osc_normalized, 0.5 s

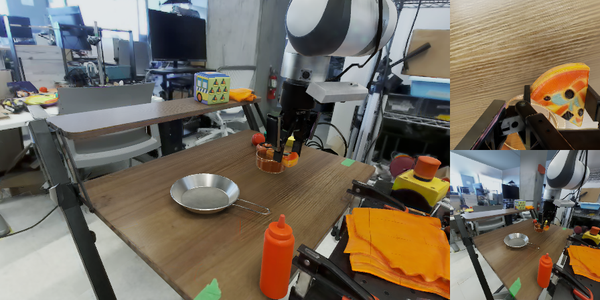R 506 -78 69, 3 1 -100, 22 98 2, 58. Camera 262 423 293, 61 -70 -38, -74 -67 6

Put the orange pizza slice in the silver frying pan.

[0.174, 0.424, -0.016, -0.006, -0.004, 0.004, 0.60]
